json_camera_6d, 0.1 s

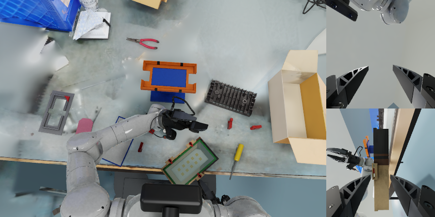R 158 327 961, -46 -85 26, -1 30 95, 49. L 122 48 741, 60 4 -80, 71 44 55, 72. Camera 1038, 0 -31 -95
{"right": {"position": [0.158, 0.327, 0.961], "rotation": [0.887, -0.436, 0.151, -0.013, 0.303, 0.953], "gripper": 0.049}, "left": {"position": [0.122, 0.048, 0.741], "rotation": [-0.370, 0.899, -0.234, 0.710, 0.436, 0.554], "gripper": 0.072}}

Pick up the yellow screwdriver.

{"right": {"position": [0.182, 0.334, 0.943], "rotation": [0.877, -0.454, 0.159, 0.010, 0.348, 0.938], "gripper": 0.034}, "left": {"position": [0.122, 0.048, 0.741], "rotation": [-0.368, 0.900, -0.234, 0.710, 0.434, 0.554], "gripper": 0.073}}
